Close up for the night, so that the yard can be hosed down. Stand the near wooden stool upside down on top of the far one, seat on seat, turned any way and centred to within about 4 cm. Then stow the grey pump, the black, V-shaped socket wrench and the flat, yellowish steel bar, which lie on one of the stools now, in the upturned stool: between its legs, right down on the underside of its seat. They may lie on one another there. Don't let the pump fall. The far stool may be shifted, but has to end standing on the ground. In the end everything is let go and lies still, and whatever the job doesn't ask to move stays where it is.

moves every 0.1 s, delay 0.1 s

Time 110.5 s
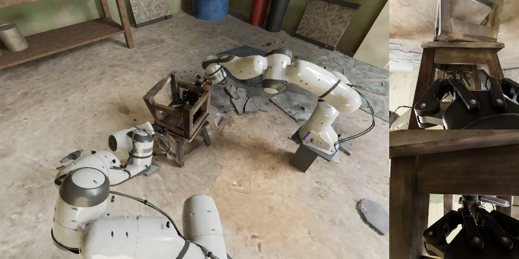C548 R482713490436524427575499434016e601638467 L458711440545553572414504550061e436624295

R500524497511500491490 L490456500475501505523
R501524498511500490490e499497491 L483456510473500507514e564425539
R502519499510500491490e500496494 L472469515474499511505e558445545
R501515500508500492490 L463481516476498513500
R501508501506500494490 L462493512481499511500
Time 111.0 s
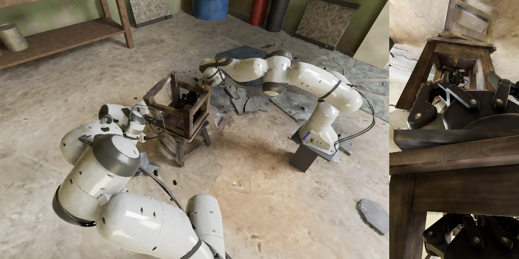C548 R482721489439538431575500433016e601638463 L452698442541572556412515546089e451602304

R500504501505500496490 L459508507485499510500
R500503501504500496490 L457521504487500509500
R500502501504500497490 L455531502488501508500
R500501501503499497490 L467530501491502505500
R500501501503499497490 L470535502492502505500
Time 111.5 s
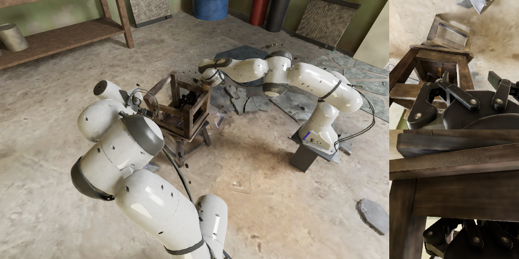C548 R482723489440543433574500433016e600638462 L437695446527586544409508540089e461598315

R500501501503499497490 L470542501492502505500
R500502501503500497490 L465548501492502506500
R500502501503500498490 L474545500493503504500
R500502500 L474549499493503505500
R501501500502500498490 L474554497492502506500
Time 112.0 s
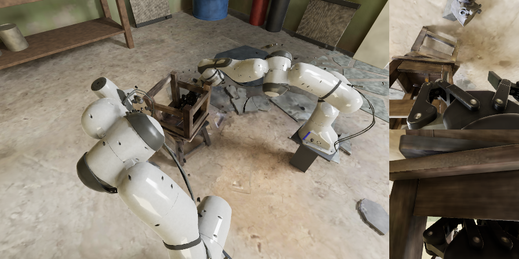C548 R482724489441545434575500433016e600638462 L422700448515591538407499537089e460602321

R501502500 L470559496491502508500
L478554497493502506500
R501501500501500498518 L481559495493502507500
R501500500501500498518 L483565492493502509500
R501500500501500499518 L482571488492501512500
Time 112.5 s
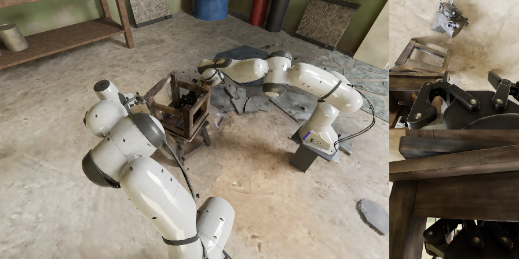C548 R481724489441546434574499433020e600638462 L412710447503595531407491536089e459607327

R501501500502499499510 L489563490493502508500
R502502500 L498565486492502509500
R501502500 L504568482491502511500
L507574477490501513500
R502497501498500501500 L515578473489501512500
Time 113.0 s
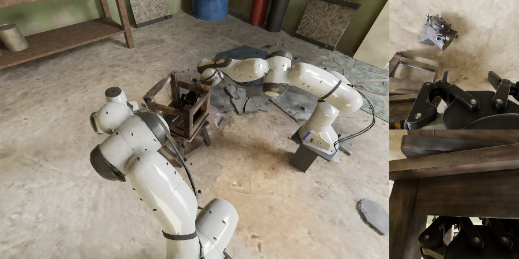C548 R482724489442548434575500434034e600638462 L406722445486596525409477535089e462611333

R502497501 L517567475491502507500
R503492503496500503500 L519566472491502507500
R504488505495500504500 L519568469491502508500
R504489504495500504500 L517562470491502506500
R504489503495500504500 L518556473492503503500
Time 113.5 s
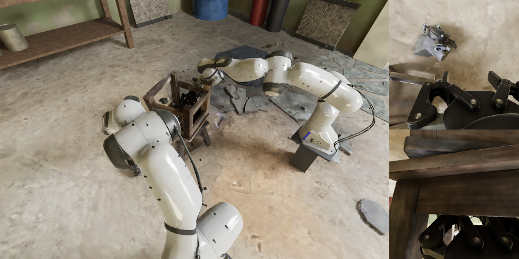C548 R482723490442548434575500434034e601638462 L408734442471594518412466534089e468613340

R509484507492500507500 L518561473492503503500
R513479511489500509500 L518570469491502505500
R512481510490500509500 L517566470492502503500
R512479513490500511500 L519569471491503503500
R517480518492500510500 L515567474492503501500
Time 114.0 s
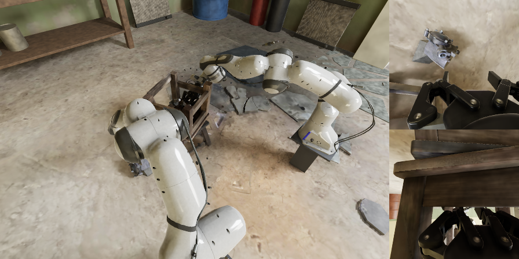C548 R485720494440542431575498434034e601636466 L411743439462592514415460533089e473615346

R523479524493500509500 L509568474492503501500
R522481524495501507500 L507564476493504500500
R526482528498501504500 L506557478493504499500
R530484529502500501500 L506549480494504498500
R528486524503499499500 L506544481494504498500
